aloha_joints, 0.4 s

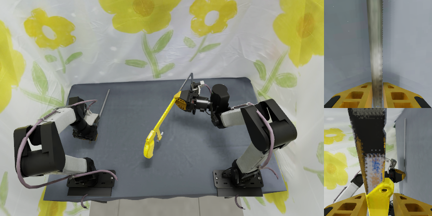R joints 19 97 30 57 -56 85, 306 -59 162, 26 96 -8, -8 -6 -99, 25. L joints 11 81 36 -46 1 20, 187 347 14, -1 -1 -100, -15 -99 1, 9. Camera -146 -14 872, 50 2 -87, 0 -100 -2
[0.193, 1.412, 0.624, -0.801, 0.011, 0.350, 0.10, 0.325, 1.690, 0.531, 0.988, -0.970, 1.491, 0.27]

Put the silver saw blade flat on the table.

[0.193, 1.412, 0.624, -0.801, 0.011, 0.350, 0.00, 0.320, 1.742, 0.584, 1.125, -1.039, 1.599, 0.00]
